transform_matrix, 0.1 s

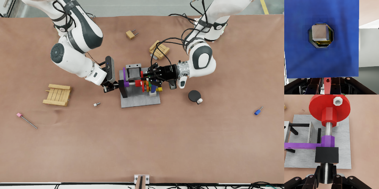R 493 -133 177, -5 41 -91, 99 14 0, 27. L 478 21 240, 13 -99 -9, 99 13 3, 17. Camera 827 30 932, -34 -2 -94, 0 100 -2
right matrix: -0.127 0.990 -0.053 0.493 0.900 0.137 0.414 -0.133 0.418 0.004 -0.909 0.177; gripper: 0.027
left matrix: 0.014 0.991 0.134 0.478 0.089 0.132 -0.987 0.021 -0.996 0.026 -0.086 0.240; gripper: 0.017

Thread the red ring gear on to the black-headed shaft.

right matrix: -0.132 0.990 -0.052 0.494 0.898 0.141 0.417 -0.130 0.421 0.008 -0.907 0.178; gripper: 0.000
left matrix: 0.014 0.991 0.136 0.476 0.081 0.135 -0.988 0.035 -0.997 0.025 -0.079 0.240; gripper: 0.000
